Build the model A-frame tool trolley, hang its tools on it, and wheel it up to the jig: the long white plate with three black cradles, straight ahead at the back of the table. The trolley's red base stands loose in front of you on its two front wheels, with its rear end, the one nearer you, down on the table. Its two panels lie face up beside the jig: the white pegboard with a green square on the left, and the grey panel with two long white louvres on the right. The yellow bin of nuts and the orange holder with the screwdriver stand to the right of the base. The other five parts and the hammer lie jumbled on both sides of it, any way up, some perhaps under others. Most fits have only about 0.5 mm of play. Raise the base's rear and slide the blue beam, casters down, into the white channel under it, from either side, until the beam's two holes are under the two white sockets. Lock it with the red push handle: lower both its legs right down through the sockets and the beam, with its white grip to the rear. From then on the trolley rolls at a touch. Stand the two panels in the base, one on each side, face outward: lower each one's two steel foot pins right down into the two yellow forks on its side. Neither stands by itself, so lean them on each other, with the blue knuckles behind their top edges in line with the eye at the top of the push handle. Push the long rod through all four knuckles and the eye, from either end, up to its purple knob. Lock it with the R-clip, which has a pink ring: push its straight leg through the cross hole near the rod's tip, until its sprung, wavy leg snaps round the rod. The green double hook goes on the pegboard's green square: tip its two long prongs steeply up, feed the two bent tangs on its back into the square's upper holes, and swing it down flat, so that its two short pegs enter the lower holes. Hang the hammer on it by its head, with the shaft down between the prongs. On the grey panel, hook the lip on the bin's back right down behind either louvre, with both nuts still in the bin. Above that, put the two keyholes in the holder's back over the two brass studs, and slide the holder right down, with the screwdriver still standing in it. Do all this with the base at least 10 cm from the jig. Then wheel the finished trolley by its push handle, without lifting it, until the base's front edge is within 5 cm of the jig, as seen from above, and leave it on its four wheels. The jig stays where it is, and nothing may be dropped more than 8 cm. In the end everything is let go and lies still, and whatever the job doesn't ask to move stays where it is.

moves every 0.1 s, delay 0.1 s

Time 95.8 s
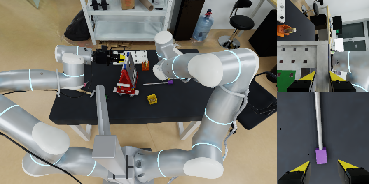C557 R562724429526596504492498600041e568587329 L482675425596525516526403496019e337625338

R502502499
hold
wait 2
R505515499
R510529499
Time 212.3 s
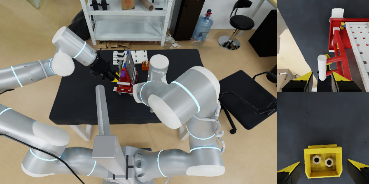C557 R530736387500600501594500533072e532586301 L473685391563577492513500599028e327628329

R500511499
R499506500
R500503500
R500501500499500500460
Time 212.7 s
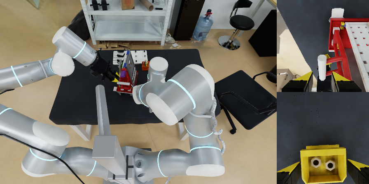C557 R530739387500600500594500533072e530587304 L473685391563577492513500599028e327628329

R500500500499500500460
R500500501500500500460
R500500500500500500460
R500500500500500500460
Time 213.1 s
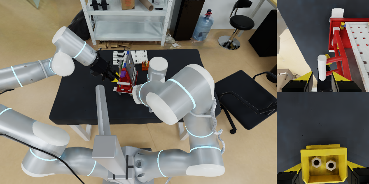C557 R530739387500600500594500533056e530587304 L473685391563577492513500599028e327628329

R500500499500500500460
R500485499
R500470500
R499460503
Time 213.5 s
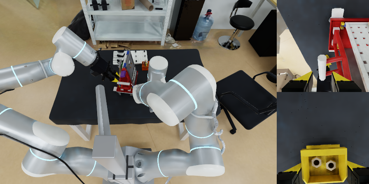C557 R530736386501600499594500533056e532586302 L473685391563577492513500599028e327628329

R499459503
R499475502
R499490502
hold
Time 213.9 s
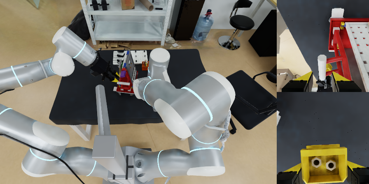C557 R530724387500600500594500533056e537582294 L473685391563577492513500599028e327628329

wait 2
R507502507500492500490
R513504515500484500490
R517506519499484500490
R516506520499484500490
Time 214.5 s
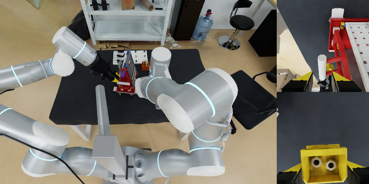C557 R533725390501600500588499548056e539581297 L473685391563577492513500599028e327628329

R515505522500483501490
R515505521500483501490
R516505520500484501490
R516505521500484501490
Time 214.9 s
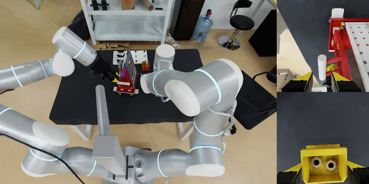C557 R540727398501600500572499570056e546581307 L473685391563577492513500599028e327628329

R516505521500483501490
R515505521500483501490
R515505521500484501490
R515505521500484501490
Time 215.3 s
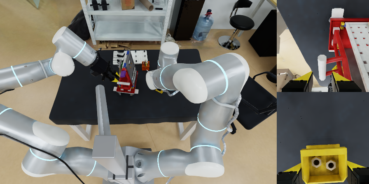C557 R547729406501600500551500586056e554582315 L473685391563577492513500599028e327628329

R515505521500483501490
R515505521500483501490
R509503513500491501490
R506506511500494501490
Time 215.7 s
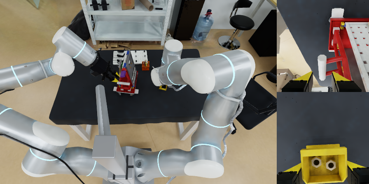C557 R553731413500600500529500596056e561584323 L473685391563577492513500599028e327628329

R505509511501491501490
R506509510500493501490
R504510504
R500509503
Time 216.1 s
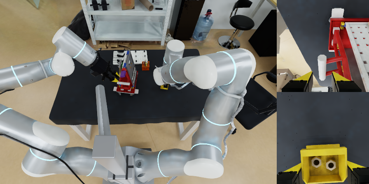C557 R555734416500600500519500598056e564586327 L473685391563577492513500599028e327628329

R499509501
R499508501
R499507500
R499505501
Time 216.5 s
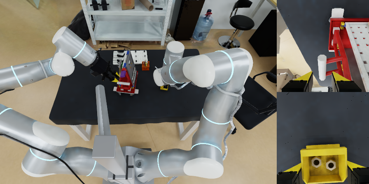C557 R555737417499600500519501598056e564587329 L473685391563577492513500599028e327628329

R499505501
R499506501
R499505501
R499503501
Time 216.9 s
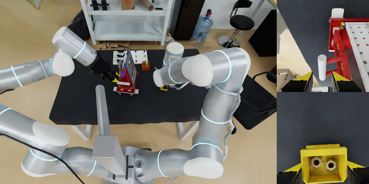C557 R555739417500600499519501598056e564588330 L473685391563577492513500599028e327628329

hold
hold
hold
R499500501501500500514
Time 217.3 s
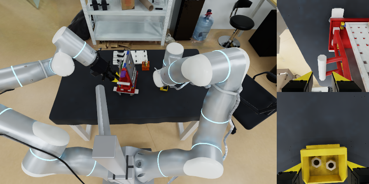C557 R555739417500600499519501598056e563588331 L473685391563577492513500599028e327628329

R500500500501500500513
R500501498500500500510
hold
hold
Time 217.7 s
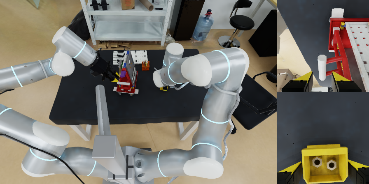C557 R555739417499600500519500598067e564588330 L473685391563577492513500599028e327628329

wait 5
R500483501
R500466501
R500459504502500504505
R502461505503500507505
R508478501502501512500
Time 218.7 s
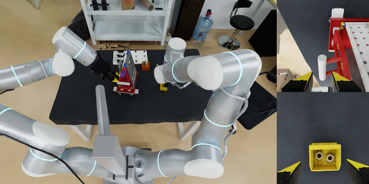C557 R555728417497600500518500598070e569584324 L473685391563577492513500599028e327628329

R509492499503501516500
R512501497502502518500
R513504495501502518500
R511503497502501519500
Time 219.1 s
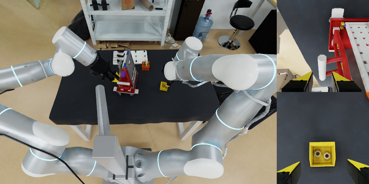C557 R558724417476597505518499598071e588583321 L473685391563577492513500599028e327628329

R510502497502501519500
R506501498501502512500
R505500499501502510500
R502499499502499511500
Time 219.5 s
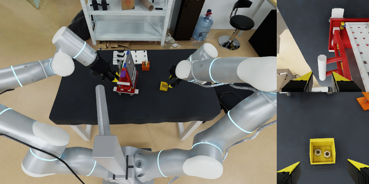C557 R561725416457590508519500598071e609588320 L473685391563577492513500599028e327628329

R507500500502501511500
R508499501502501511500
R506499501502501511500
R507499502501501511500
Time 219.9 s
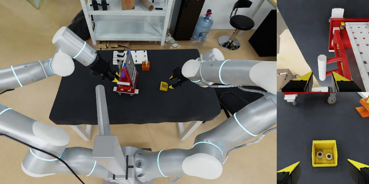C557 R563726415444582510518500598071e620593319 L473685391563577492513500599028e327628329

R506499502501501508500
R505498504501501504500
R501498502
R500498502
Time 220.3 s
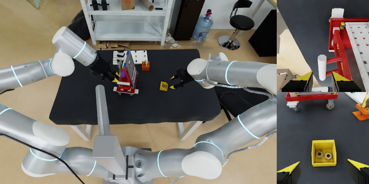C557 R565726415437577512518500598071e626596318 L473685391563577492513500599028e327628329

hold
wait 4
R490511502500501500500
R480522503
R483522500
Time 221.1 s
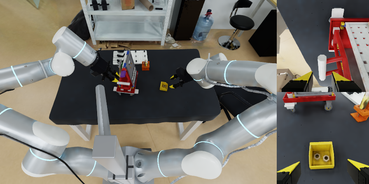C557 R562728416436576513520500598071e624596320 L473685391563577492513500599028e327628329

R486518501
R487516504500501500500
R486517502
R487515501
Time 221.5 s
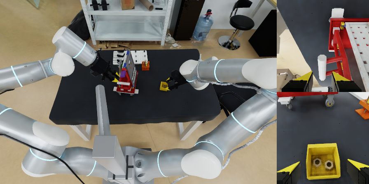C557 R557735417436576513520500598071e619598328 L473685391563577492513500599028e327628329

R491511502
R494508502
R497505501
R499502500
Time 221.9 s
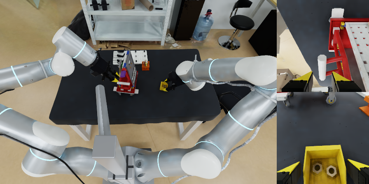C557 R553738417436576513520500598071e616599332 L473685391563577492513500599028e327628329

R500501500501500499460
R500501501501500499460
R499501499500500500460
R499501498499500500460
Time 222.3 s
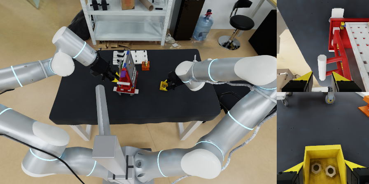C557 R553739418437576514520499598056e615599333 L473685391563577492513500599028e327628329

R500501499499500500460
R500501499500500500460
R500486500
R500471500
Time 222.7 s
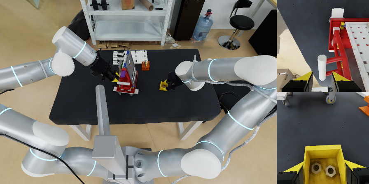C557 R553738417437576513520500598056e616599331 L473685391563577492513500599028e327628329

R500460501
R500458502
R501474501
R500490501
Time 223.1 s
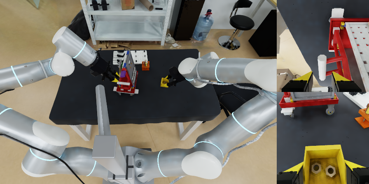C557 R553725418437576513520500598056e618594323 L473685391563577492513500599028e327628329

hold
hold
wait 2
R487493501500499498490
R474486502499498496490
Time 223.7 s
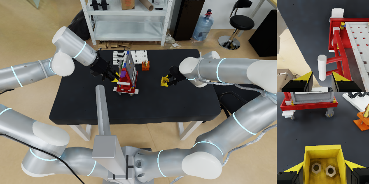C557 R553724418437576513521500598056e618593322 L473685391563577492513500599028e327628329

R464481503500497495490
R475487503501498496490
R476488504501498496490
R473486504500498496490
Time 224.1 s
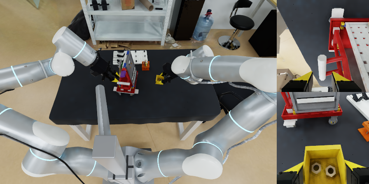C557 R542719418441580511519501598056e610590322 L473685391563577492513500599028e327628329

R465481505501497495490
R475486505501498496490
R475487503501497496490
R472485504500498496490
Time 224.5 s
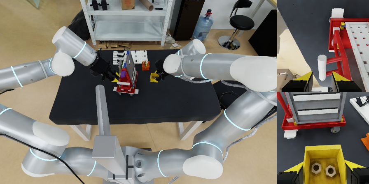C557 R532714419445583509517500599056e600587322 L473685391563577492513500599028e327628329

R465481505500497495490
R474485505501498497490
R475486505502498497490
R475488504500499497490
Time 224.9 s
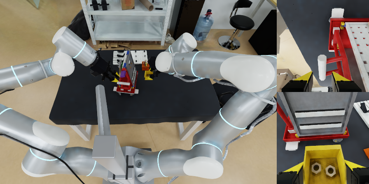C557 R522709420449586507515500599056e592584322 L473685391563577492513500599028e327628329

R473487504501498497490
R477487505501498497490
R486492503
R488495504
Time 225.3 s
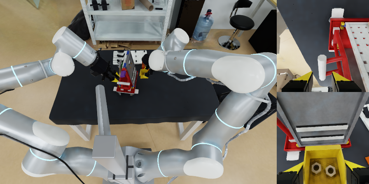C557 R513705421453588506514501599056e585583322 L473685391563577492513500599028e327628329

R489499503
R488500502
R490500502
R492499503
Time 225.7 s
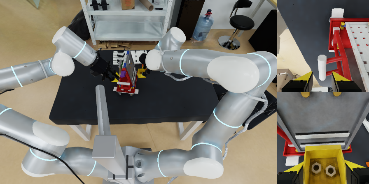C557 R510705421453588506513500599056e582583322 L473685391563577492513500599028e327628329

R492499503
R492499503
R492499502
R494499502
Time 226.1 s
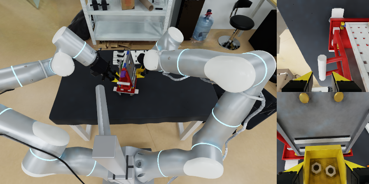C557 R507705422453588506513500599056e580584323 L473685391563577492513500599028e327628329

R496499502
R498499502
R499499502
R499498502
R499498502
hold
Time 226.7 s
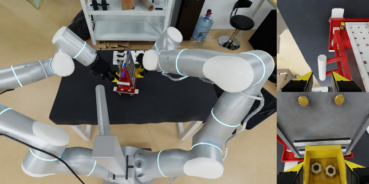C557 R506705422453588506513500599056e579584323 L473685391563577492513500599028e327628329

hold
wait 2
L507508499
L513514498
L515515496
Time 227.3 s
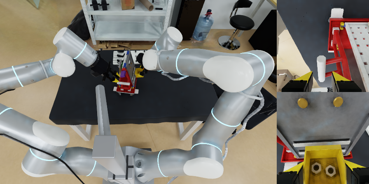C557 R506705422453588506513500599056e579584323 L474686391563577493512499599028e327629330

L510509497
L508507499
L508508500499500499500
L506506500
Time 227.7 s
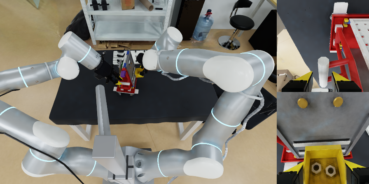C557 R506705422453588506513500599056e579584323 L478690390563577492513499599028e329632334

L505505500
L505505501
L505505501
L504505501
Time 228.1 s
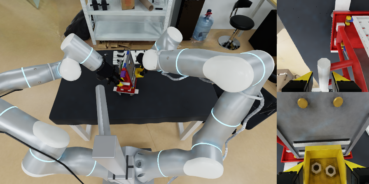C557 R506705422453588506513500599056e579584323 L480693390564577492513500599028e329634336

L504504501
L504504500
L504503501
L502502501500500500487
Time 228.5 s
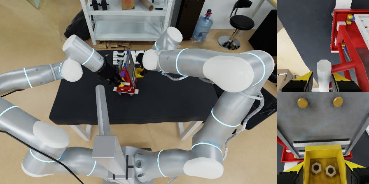C557 R506705422453588506513500599056e579584323 L481694390564577492513500599028e330635338

L501501501500500500487
L501500501500500500493
hold
hold
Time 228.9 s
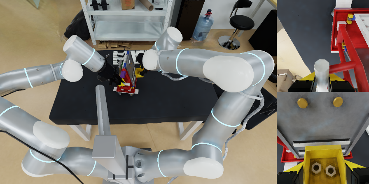C557 R506705422453588506513500599056e579584323 L482694390564577492513500599016e330636338

hold
L500500501500500500484
L500500501500500500484
L500500500500500500486
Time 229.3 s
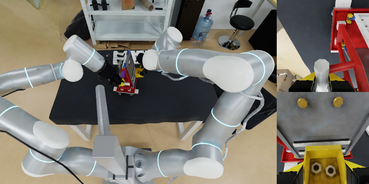C557 R506705422453588506513500599056e579584323 L482694390564577492513500599016e330636338

L500500500500500500486
L500500500500500500486
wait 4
R498501500
R495501500
R494501500
R494501500
R494502500
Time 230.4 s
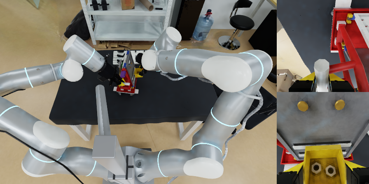C557 R504705423453588506513500599056e578584324 L482694390564577492513500599016e330636338

R495502500
R495502500
R496501500
R495501500
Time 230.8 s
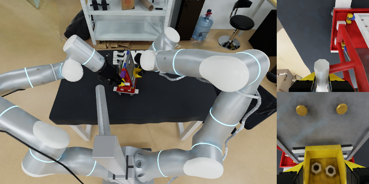C557 R502706423453588506513500599056e577584324 L482694390564577492513500599016e330636338

R495501500
R495501500
R495502500
R500500500
